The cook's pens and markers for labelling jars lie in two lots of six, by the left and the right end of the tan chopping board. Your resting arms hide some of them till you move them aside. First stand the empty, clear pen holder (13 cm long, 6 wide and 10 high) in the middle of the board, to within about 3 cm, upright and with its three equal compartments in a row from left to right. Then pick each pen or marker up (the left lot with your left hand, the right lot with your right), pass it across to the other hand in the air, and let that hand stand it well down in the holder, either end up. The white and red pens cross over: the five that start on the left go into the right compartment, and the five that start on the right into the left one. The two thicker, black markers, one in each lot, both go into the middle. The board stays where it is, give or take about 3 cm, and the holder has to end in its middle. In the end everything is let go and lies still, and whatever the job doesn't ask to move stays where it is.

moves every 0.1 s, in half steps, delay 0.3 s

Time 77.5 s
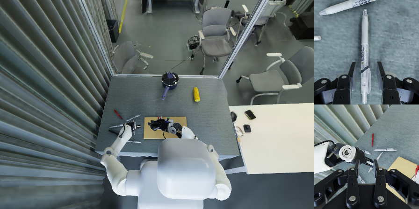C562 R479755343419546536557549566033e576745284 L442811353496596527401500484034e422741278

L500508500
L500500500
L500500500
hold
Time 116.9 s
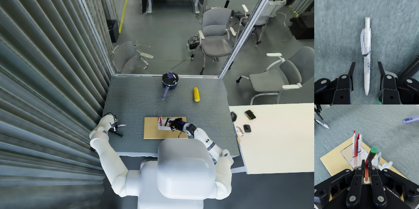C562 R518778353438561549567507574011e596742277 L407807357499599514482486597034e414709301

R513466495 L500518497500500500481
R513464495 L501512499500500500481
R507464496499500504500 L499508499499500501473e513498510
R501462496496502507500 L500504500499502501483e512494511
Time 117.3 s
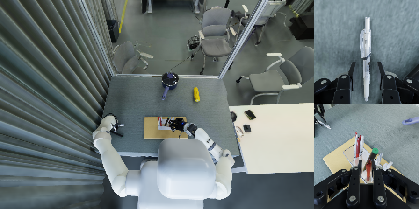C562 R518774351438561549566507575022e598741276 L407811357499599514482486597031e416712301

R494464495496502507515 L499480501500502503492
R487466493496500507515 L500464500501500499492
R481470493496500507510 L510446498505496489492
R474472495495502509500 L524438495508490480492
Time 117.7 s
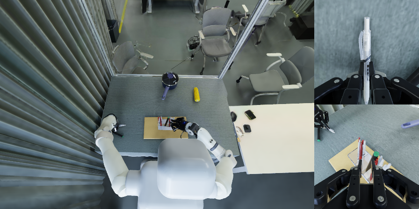C562 R519767350436561548566511574025e600740276 L408812357499599514482486597009e417711302

R470478494495502509500 L539442488509488479492e451438476
R467480494495500509500 L551452484509490479492e460446476
R466482495495500509500 L556462479508492477492
R465484497495500509500 L556466479508490477492
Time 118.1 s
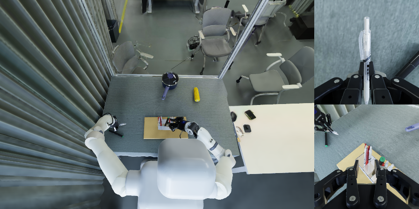C562 R514762348433559546566518573037e598740277 L411802355507598517476485596009e408702299

R463486495495500509500 L560470477508490477492
R465488497495500509500 L563472477508490477492
R464492494495500509500 L563476474508488477492
R464494494493500507500 L563478474508490477492
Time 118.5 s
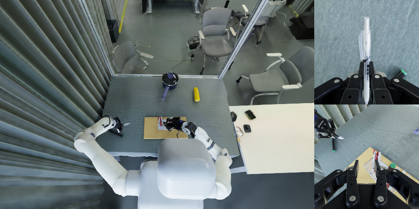C562 R507759346430557543564525572037e594742279 L423794351522595524467484593009e401694293

R463494495493500507500 L563482471506490479492
R462494497495502509500 L564484473506490479492
R463496495495502509500e466514498 L564484473508490477492
R462498494495500509500 L564482473506490476492
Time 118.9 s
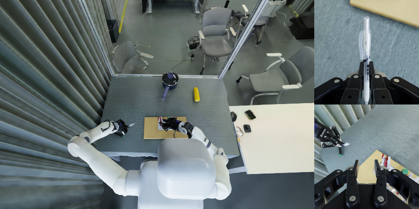C562 R500758345427554541563531571037e589744280 L436789347534588532457484589009e396693287

R463498495492500509500 L564482473506490476492
R465496497493500507500 L563480474508490477492
R465496497495500509500 L564480473506490479492
R462496497495500509500 L566478474505490477492
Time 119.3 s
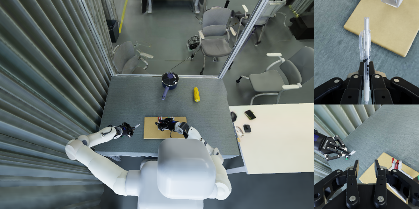C562 R493757344424552539561538569037e582746280 L450784342546579540448487584009e394694284

R463498495493502507500 L566474477506490476492
R466498495495502509500 L565472481508492477492
R472498495495500509500 L562470484506492479492
R477500495495500506500 L552470489505492477492e500526492
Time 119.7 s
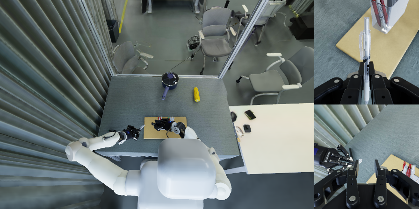C562 R485756343421549537559544568037e577747281 L463779338554568549440491579010e393696282

R484498499 L532482492502494486492e498520490
R494500500 L520484497504494487492
L521476501505494483492
L518480501502494486492
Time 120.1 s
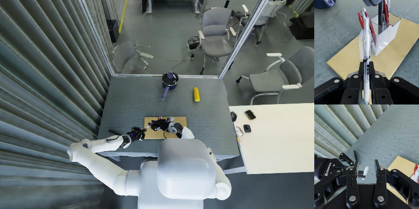C562 R480756342419546536557550566037e573748280 L474773336560556556433497575010e394700281

Re510492510 L514484502501496493492
Re512492511 L511484503
L510486504
L506488505
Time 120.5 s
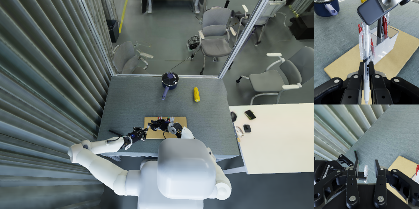C562 R479756342419546535557550566037e572748281 L476769336563550560431501572010e394702280

L506488505
L509486505
L507484507
L506488505
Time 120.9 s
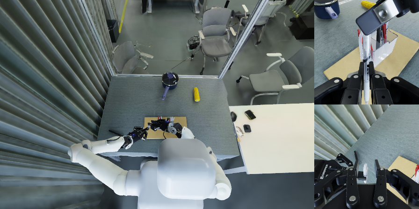C562 R480756342419546536557550566037e573747282 L478766337563549560430501572010e394701281

R500500500500500500462 L503494503
R500500500500500500462
R500500500500500500475
R501500501500500500490
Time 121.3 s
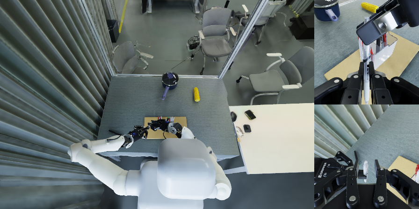C562 R479756342419546536557550566025e574747282 L479764338563549560430501572010e394701281

R501500501500500500490
R501502501500500500490
hold
hold
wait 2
